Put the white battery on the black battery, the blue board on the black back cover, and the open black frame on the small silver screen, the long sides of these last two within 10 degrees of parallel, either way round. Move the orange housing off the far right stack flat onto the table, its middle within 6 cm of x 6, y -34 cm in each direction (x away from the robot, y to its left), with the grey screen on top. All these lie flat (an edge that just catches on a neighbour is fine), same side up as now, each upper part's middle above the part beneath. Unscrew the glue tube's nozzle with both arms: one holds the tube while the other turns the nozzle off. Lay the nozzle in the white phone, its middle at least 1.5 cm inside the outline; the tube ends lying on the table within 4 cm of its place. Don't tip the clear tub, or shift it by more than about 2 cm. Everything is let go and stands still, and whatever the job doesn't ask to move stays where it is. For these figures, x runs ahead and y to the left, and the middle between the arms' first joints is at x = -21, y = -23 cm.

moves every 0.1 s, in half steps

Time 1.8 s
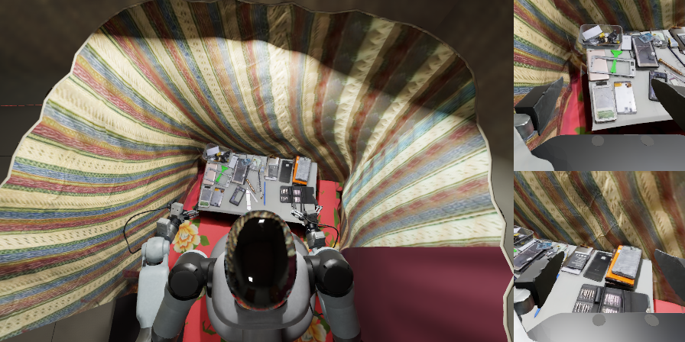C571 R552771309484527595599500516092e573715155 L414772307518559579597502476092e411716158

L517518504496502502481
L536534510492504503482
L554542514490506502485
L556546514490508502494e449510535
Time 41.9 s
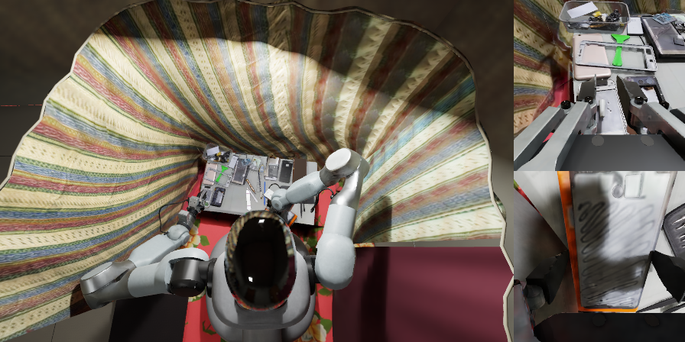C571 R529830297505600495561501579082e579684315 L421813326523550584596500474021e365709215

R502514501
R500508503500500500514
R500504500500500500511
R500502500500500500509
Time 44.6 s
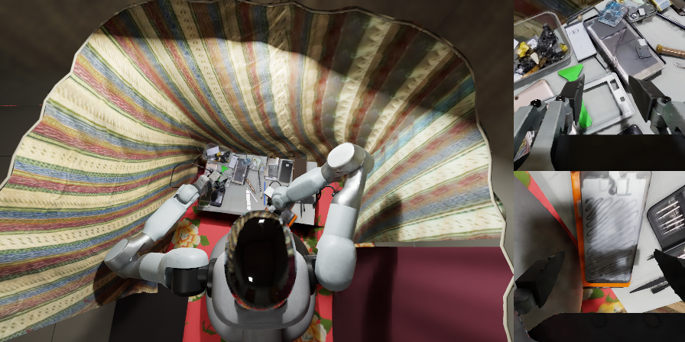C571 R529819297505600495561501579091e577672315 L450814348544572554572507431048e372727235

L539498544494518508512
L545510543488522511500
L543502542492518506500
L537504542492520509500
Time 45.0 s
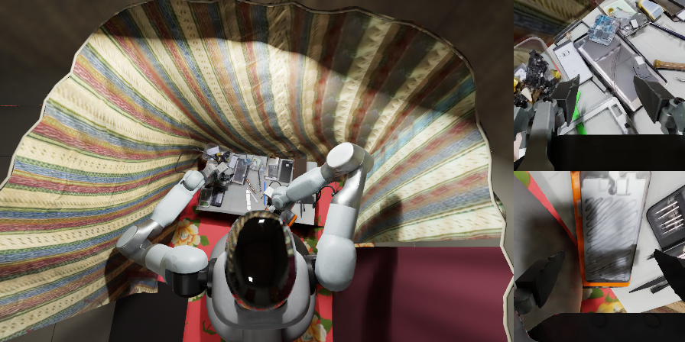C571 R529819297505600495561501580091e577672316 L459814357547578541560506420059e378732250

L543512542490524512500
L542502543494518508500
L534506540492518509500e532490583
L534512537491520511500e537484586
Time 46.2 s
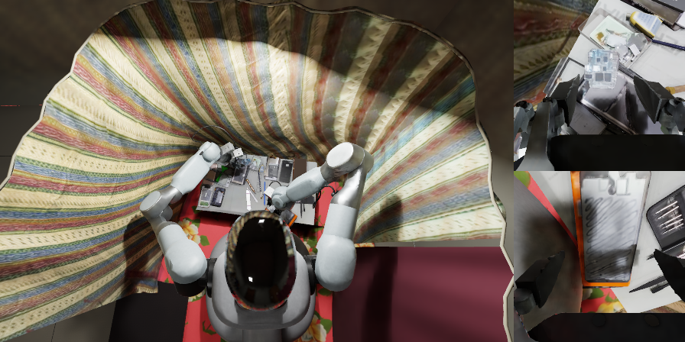C571 R529819297505600495561501579091e577671316 L475817371546587518534501406059e395729282

L509500511499506504500
L509502511
L509502511497504503500
L506502508
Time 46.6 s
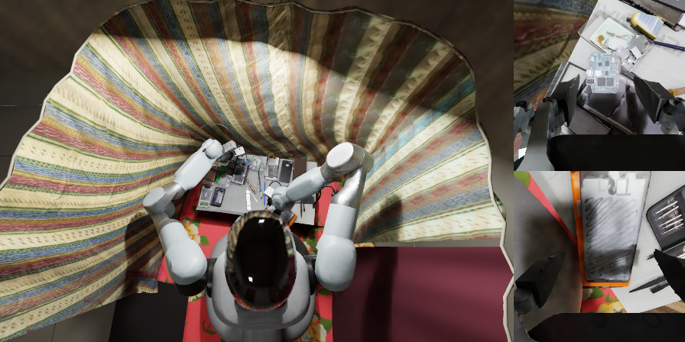C571 R529819297505600495561501579091e577671316 L477818372545588515531500405059e397728286

L505498507
hold
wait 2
L507512501500504500500
L512524502
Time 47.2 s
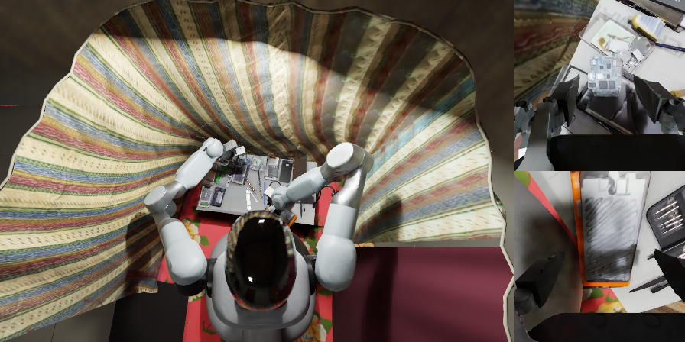C571 R529819297505600495561501579091e577671316 L478819373545588514530500405059e399728288

L514536502500504500500
L513542500
L510542498
L508538499
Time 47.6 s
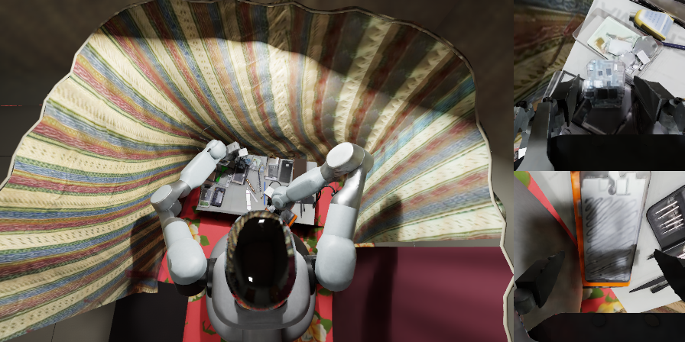C571 R529819297505600495561501579091e577671316 L481825374545588514528500404059e403730289

L504522501500502500472
L501510498500502500472
L498502499499500502478
L498502499500500500488
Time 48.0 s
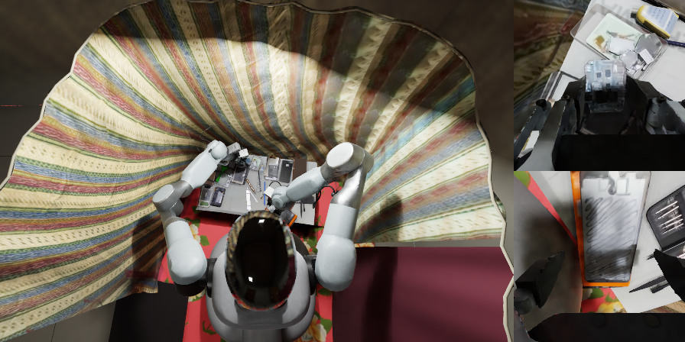C571 R529819297505600495561501579091e577671316 L482827374545588513527500404043e405731290

L498502499500500500488
L498502499500500500488
L496492499
L496482499
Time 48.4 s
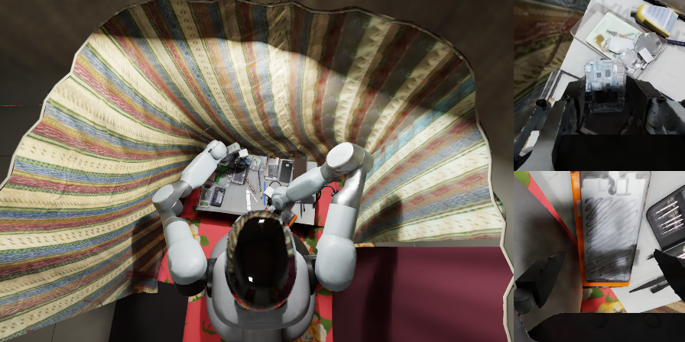C571 R529819297505600495561501579091e577671316 L481827373545588513528500404043e404730289

L496468499
L497458500
L500470503
L505484504
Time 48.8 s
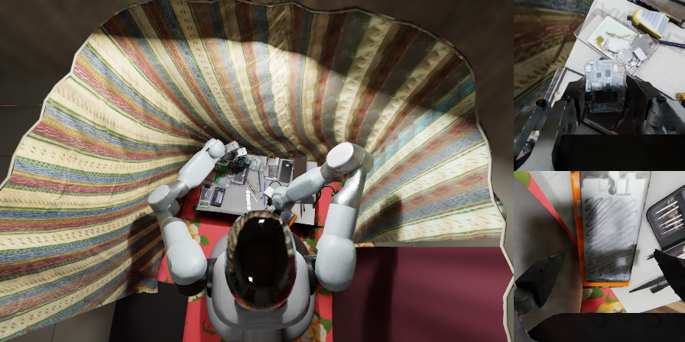C571 R529819297505600495561501579091e577671316 L479822373545588513528500404043e401729289

L504494501
L504494501
L504494501
L504494501
L503496503
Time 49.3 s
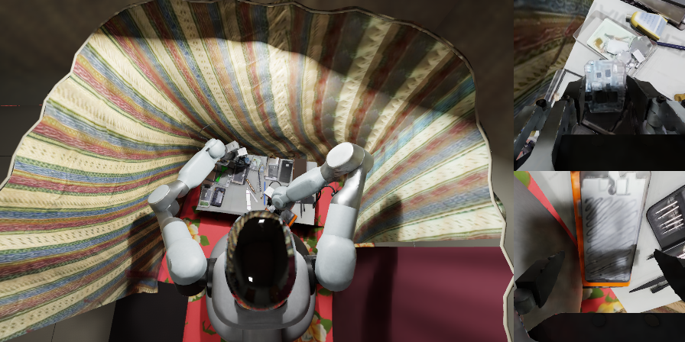C571 R529819297505600495561501579091e577671316 L480822373545588513527500404043e401729289

hold
hold
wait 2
L524500494
L549500486
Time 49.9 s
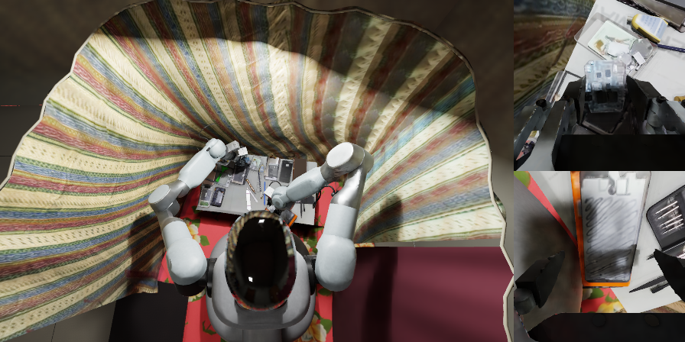C571 R529819297505600495561501579091e577671316 L482821373545588514528500404043e402729289

L572500480
L576504475
L565504476
L565502476
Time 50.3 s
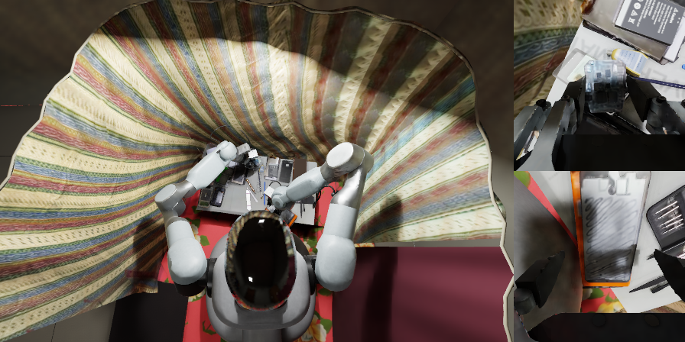C571 R529819297505600495561501579091e577671316 L496821369545588513528500404043e407732290

L569502477
L573502476
L573504476
L569504477
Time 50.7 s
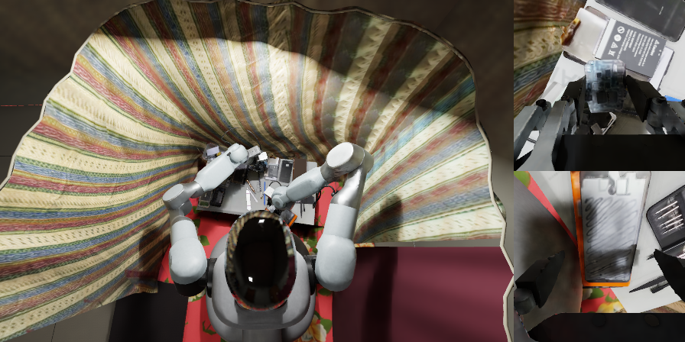C571 R529819297505600495561501579091e577671316 L510821366545588513528500404043e414734292

L569502477
L569502477e526472535
L570506476e525454548
L562504482
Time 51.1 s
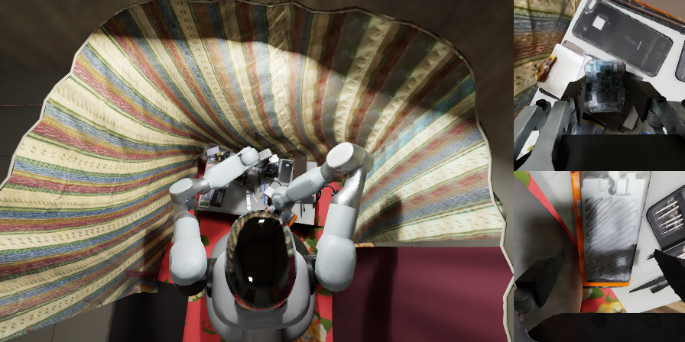C571 R529819297505600495561501579091e577671316 L524821361546588513528500404043e420731298

L564508481
L561510481e543478529
L555508484e540476527
L539514491
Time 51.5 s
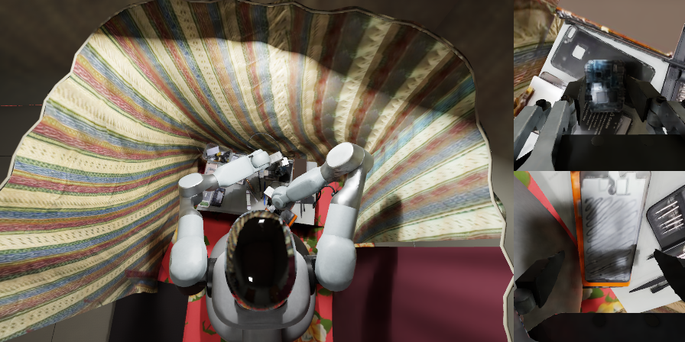C571 R529819297505600495561501579091e577671316 L537822358546588513527500404043e428728303

L531522492
L522524493
L515520492e519488511
L505520497e512480513
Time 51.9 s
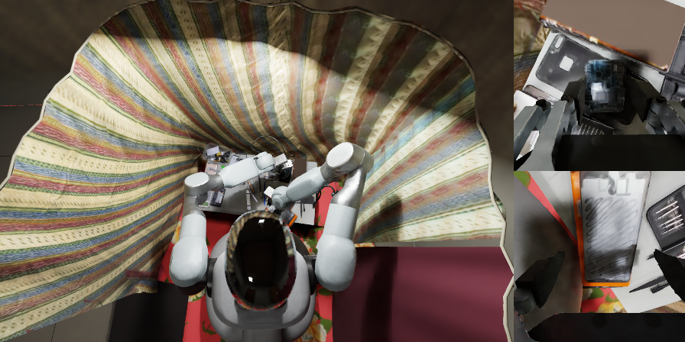C571 R529819297505600495561501579091e577671316 L542825356546588512528499404043e432728303

L497518503
L496520502
L498518499
L500520497e511488509
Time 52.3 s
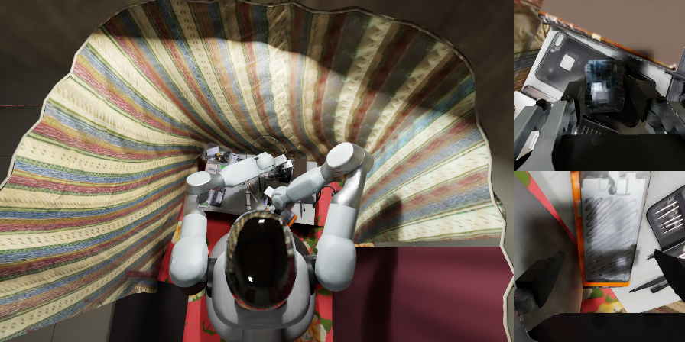C571 R529819297505600495561501579091e577671316 L542828356546588513528500404043e434726305

L500520497e511484512
L497516503
L497510503502498501514
L497506500502498501511
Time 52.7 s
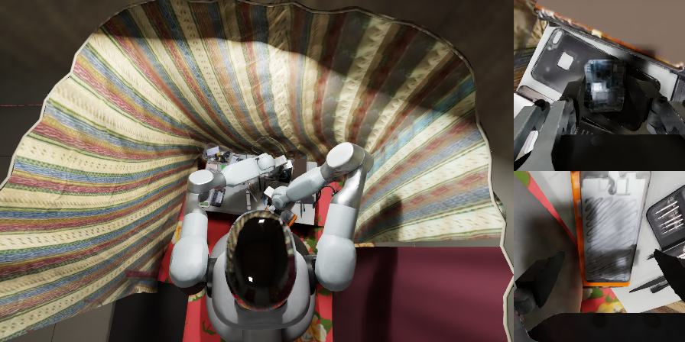C571 R529819297505600495561501579091e577671316 L542830357545588514528501404048e436725306

L498506496500500500509
L500504494
L498504496
L497506497
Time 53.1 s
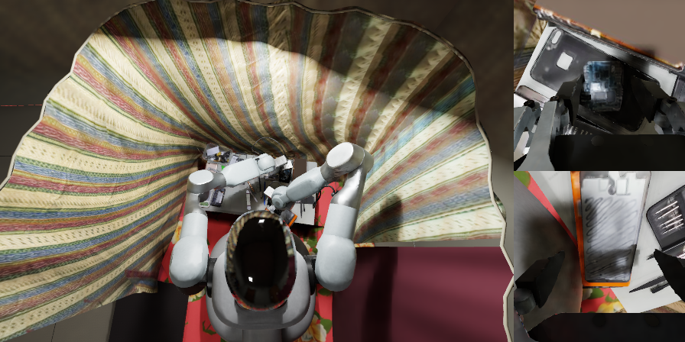C571 R529819297505600495561501579091e577671316 L542830357545588514528500404053e435725306

L498504499
hold
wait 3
L498488499
L498474499
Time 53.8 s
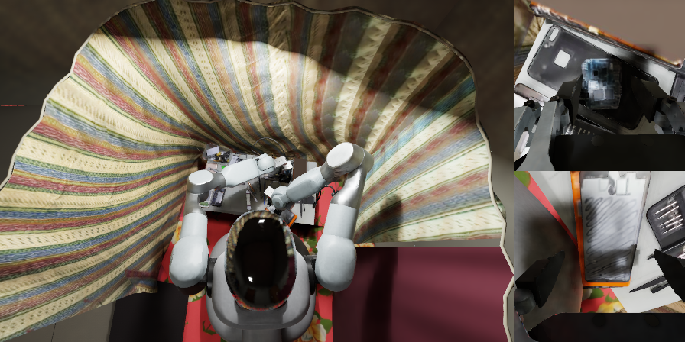C571 R529819297505600495561501579091e577671316 L541830356545588513528500404053e435724306

L484460510503502503500
L472452518506506505500e473448522
L450464525509510508500e469440524
L437476528511512509500
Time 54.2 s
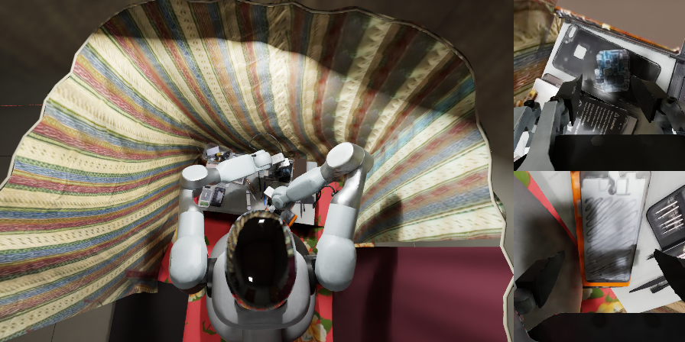C571 R529819297505600495561501579091e577671316 L536823359543589515524504403053e430717309

L437486522509510511500
L440488525511512509460
L439488522511514509460
L429492528511512509460
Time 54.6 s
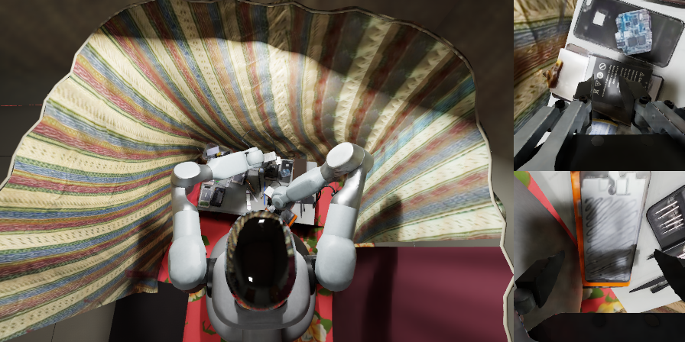C571 R529819297505600495561501579091e577671316 L521821364537591518514514402020e423710310

L456492518506508505473e485462508
L457496516508508506486e489462509
L446494523511512509500
L429496528511512512500
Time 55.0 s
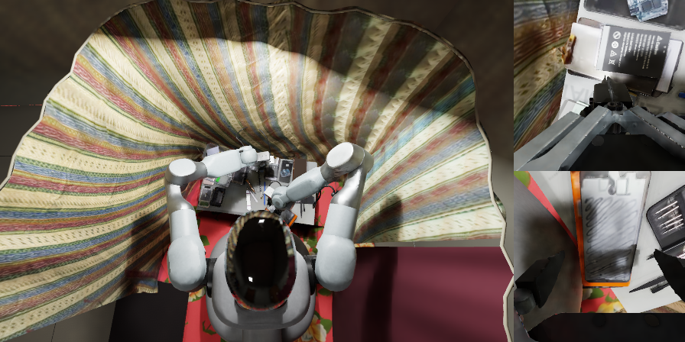C571 R529819297505600495561501579091e577671316 L512821367535592520507519402000e420704311

L451496521506506508500
L456496518508508506500
L446496520509512508500
L427496530511512509500
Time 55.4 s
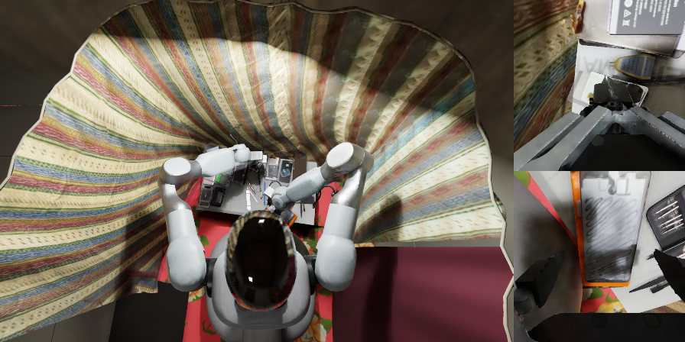C571 R529819297505600495561501579091e577671316 L499821372530592524498526403000e416699310

L453496521508508506500
L455496519508508506500
L446496523509510508500
L427496530509510511500
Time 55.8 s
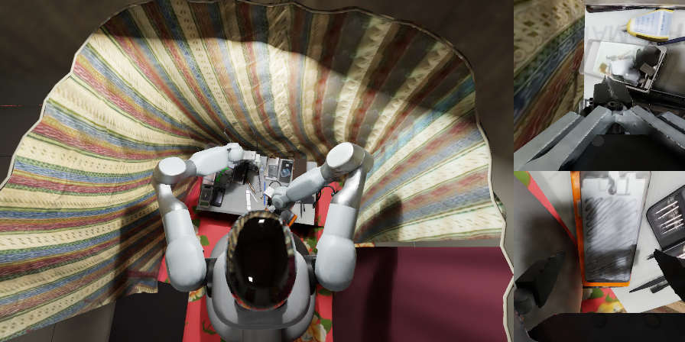C571 R529819297505600495561501579091e577671316 L488821376527592527490531405000e412696310

L452496519506506508500
L453496521508508506500
L444496526509512508500
L430496530511510509500
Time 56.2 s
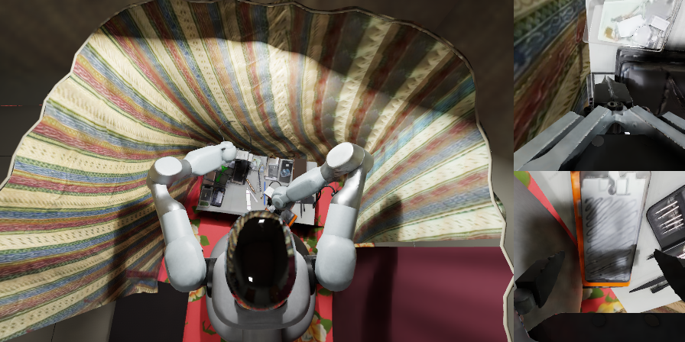C571 R529819297505600495561501579091e577671316 L477821380524592531481535408000e409694308

L451494524508506506500e478500489
L462496517506506505500e481504489
L469498515506506505500
L467498514505504504500
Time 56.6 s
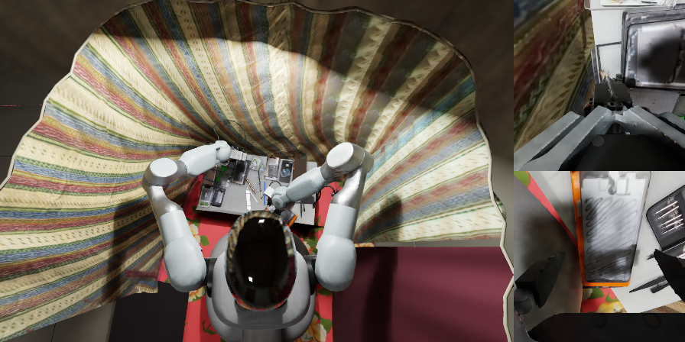C571 R529819297505600495561501579091e577671316 L469821383522592533475538411000e405693307

L473496514505504504500
L476494516506502502500
L482496511504502501500
L484496510503502503500
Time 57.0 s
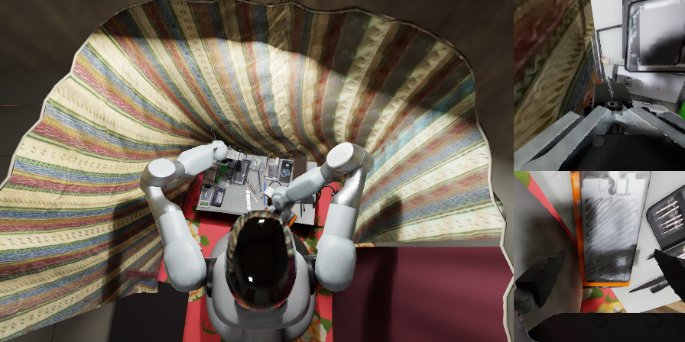C571 R529819297505600495561501579091e577671316 L465821384521591535473540412000e404693306

L487496510
L488494511503502503500
L487494510
L487494510503502500500
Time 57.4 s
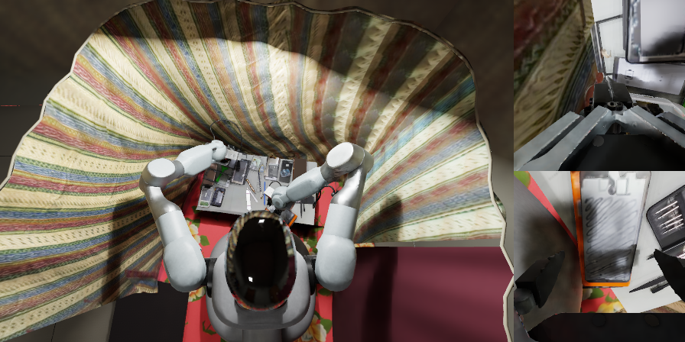C571 R529819297505600495561501579091e577671316 L462822385520591536471540413000e404692306

L491494508
L495496506
L500496506
L500496506
L502496504
L502496504
L502496504
L500496503
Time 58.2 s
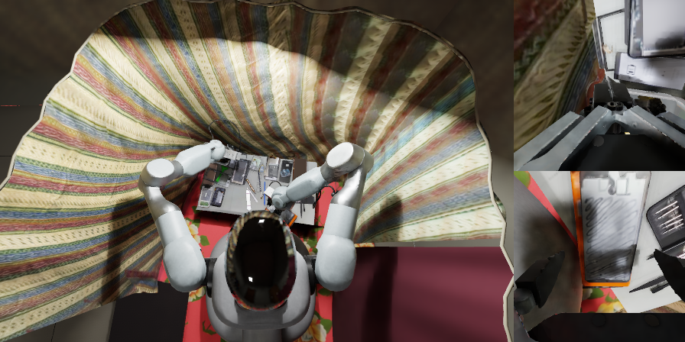C571 R529819297505600495561501579091e577671316 L461821386520591536471541414000e403692306

L502498501
hold
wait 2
L503514503500502500500
L505530507500504500500
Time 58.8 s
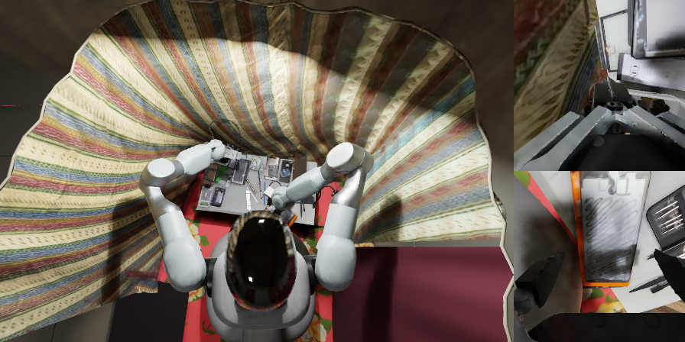C571 R529819297505600495561501579091e577671316 L462821387521591537470541414000e404692306

L503544505499506502500
L498548506
L496540507
L496534505
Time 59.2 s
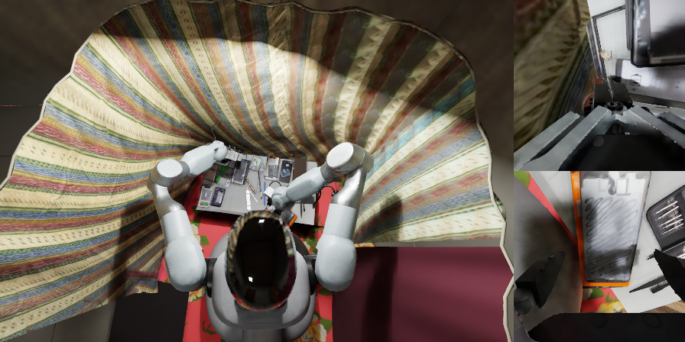C571 R529819297505600495561501579091e577671316 L463829388521591536468541415000e408698308

L496520502
L496510499
L495504493
L496504486
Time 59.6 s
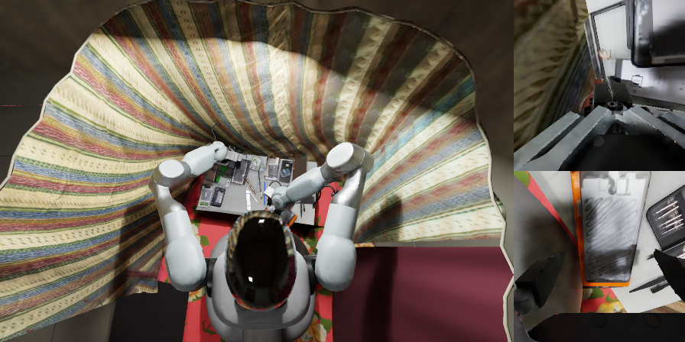C571 R529819297505600495561501579091e577671316 L463831388521591536468541415000e409700307

L494504479
L493502478
L493498478e476500488
L494498479e476502488
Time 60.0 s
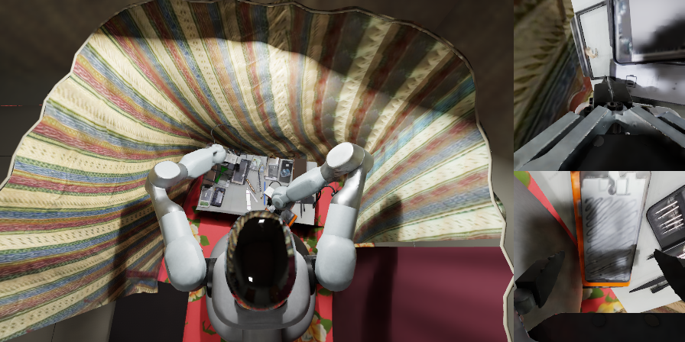C571 R529819297505600495561501579091e577671316 L461831385521591536468541415000e406699306

L500500484
L503504490
L500494494
L500486494497502500500
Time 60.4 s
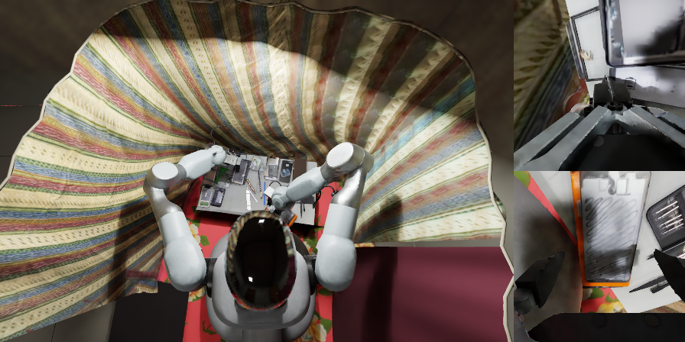C571 R529819297505600495561501579091e577671316 L461831383521591535467540415000e404699305

L496476489490502502540
L496472486487500502540
L494474479479500503540
L492480469472500505540
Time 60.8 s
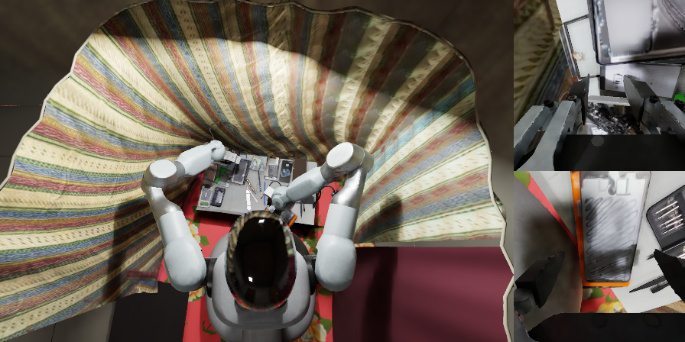C571 R529819297505600495561501579091e577671316 L460827379520595525466531411037e404695306

L490478478474500506540
L491482482476500506540
L490488487480500504531
L494492495490500502518
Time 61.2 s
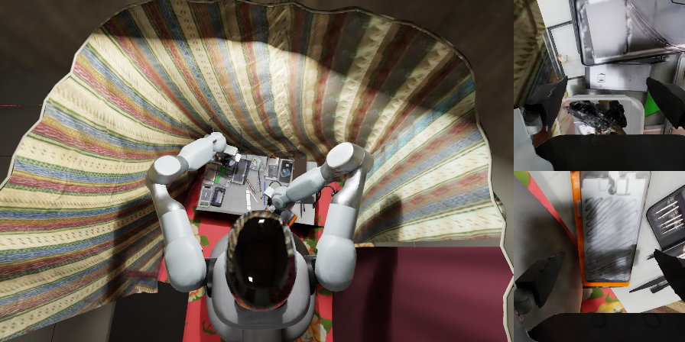C571 R529819297505600495561501579091e577671316 L459824374516598508465513407087e409693309

L493494496493500502508
L495494488490500502500
L496492489489500504500
L497490492489500504500
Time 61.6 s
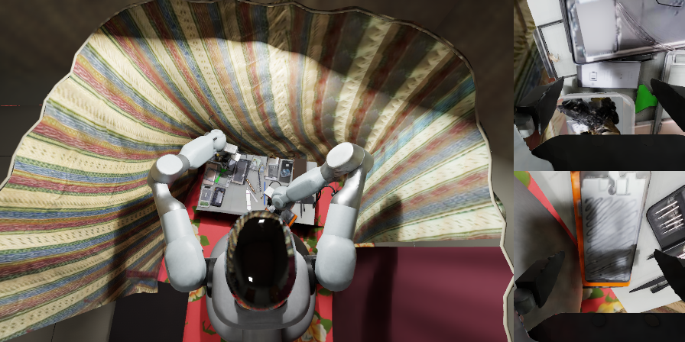C571 R529819297505600495561501579091e577671316 L458823371514599502464507407091e411693310

L495490493489500501500
L494492495490500502500e506508502
L496496499
L504500498
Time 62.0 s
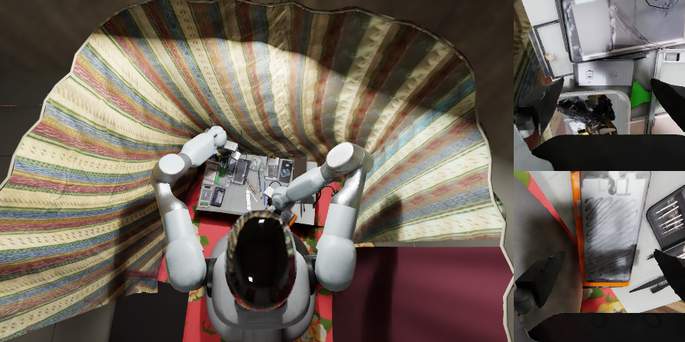C571 R529819297505600495561501579091e577671316 L457821371513599496464501407091e413693310

L501502496
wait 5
L496530499510500495500
L490560499518500491500
L490564487510500495500
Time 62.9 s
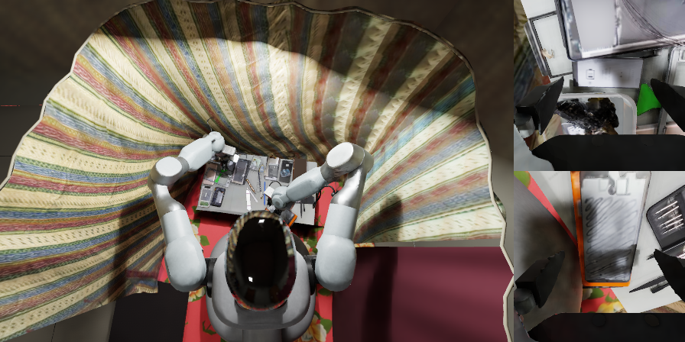C571 R529819297505600495561501579091e577671316 L456828370516599503464508407091e410697308

L499548489
L507520511
L504508520
L502504513492500503500
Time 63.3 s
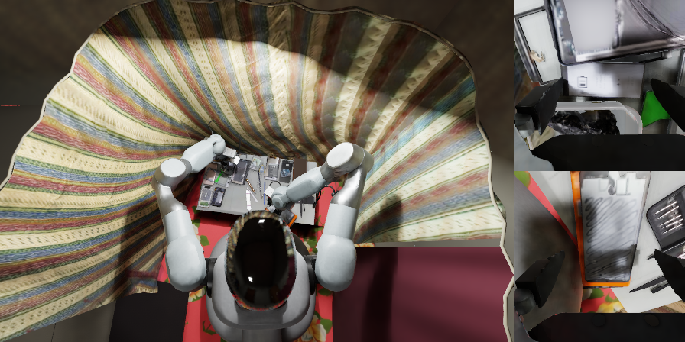C571 R529819297505600495561501579091e577671316 L457833371516599503464509407092e411700308

L502506501482500506500
L500508500488500505482
L495510496497500503482
L496506489499494502484e485510493
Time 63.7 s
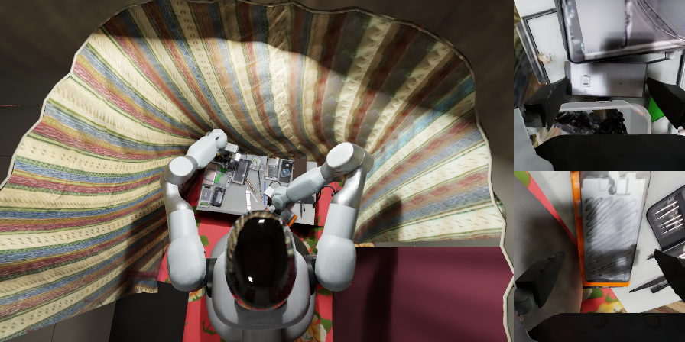C571 R529819297505600495561501579091e577671316 L458831373514599496464502407084e418702311

L496506483497486503490e481508492
L497492485497484500492
L499480486497488500494
L499460492
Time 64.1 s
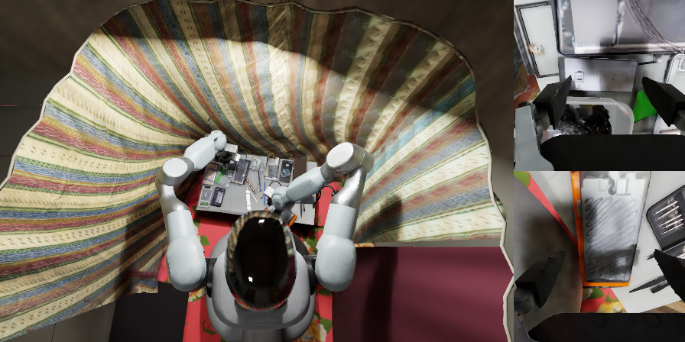C571 R529819297505600495561501579091e577671316 L457829370513599496473500404076e413701309

L509442502
L506460505
L506486502
hold
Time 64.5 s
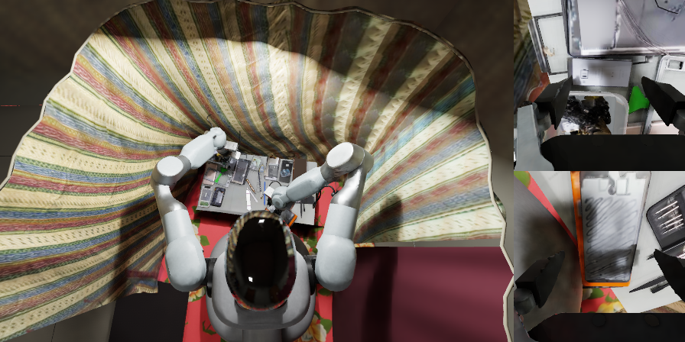C571 R529819297505600495561501579091e577671316 L457823371513599496473500404075e411697309

hold
hold
L506508502508506497517
L509516505517512496517
L504528498515508495514
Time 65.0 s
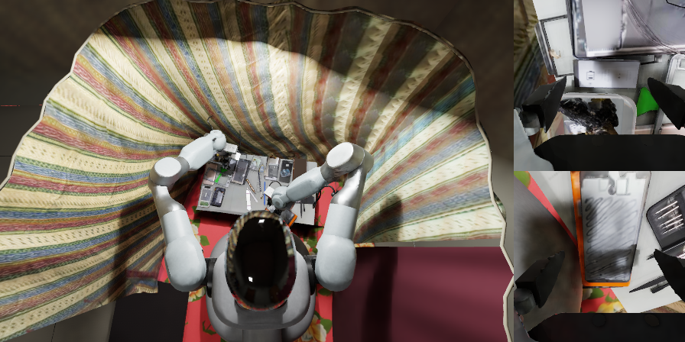C571 R529819297505600495561501579091e577671316 L458825372515599504470508405088e409697308

L504534493512504495506
L500524494507502498500
L501520496
L502520501
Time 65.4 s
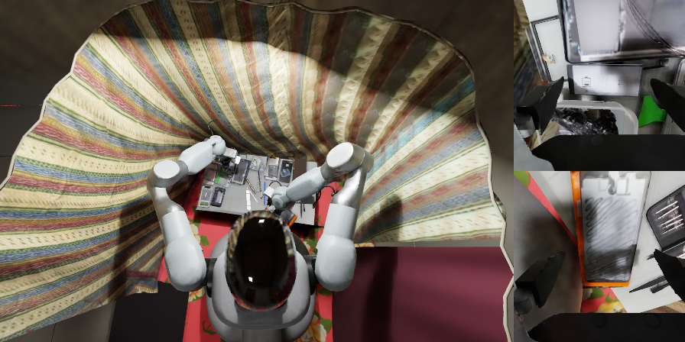C571 R529819297505600495561501579091e577671316 L459830371517598507469512406091e407699307

L499520502
L497514503
L499508510
L502504513
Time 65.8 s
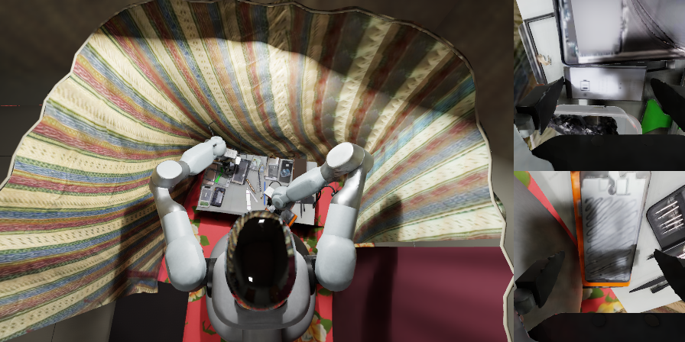C571 R529819297505600495561501579091e577671316 L459832372517598507469512406092e409701307

L502502510
L499504504493498502500
L500506500485500505500
L500506503485500505500
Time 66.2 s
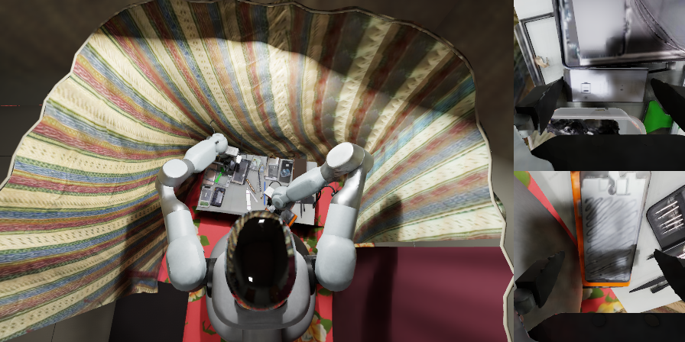C571 R529819297505600495561501579091e577671316 L460833372515599500468505405092e414703309

L496506505488498505500
L490504505493498502500
L495502506
L496502502
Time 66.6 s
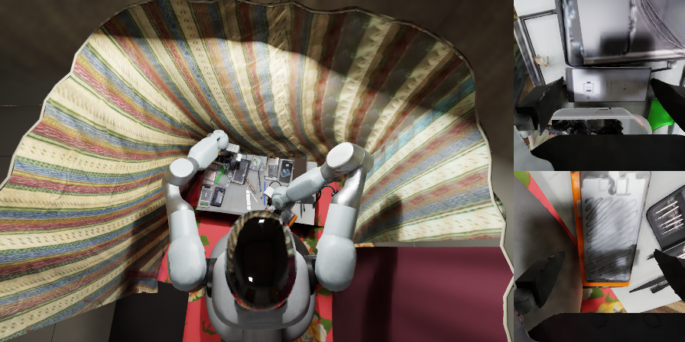C571 R529819297505600495561501579091e577671316 L459833373514599496469501405092e418705310

hold
hold
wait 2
L500502497499500502482
L500502497499500502482
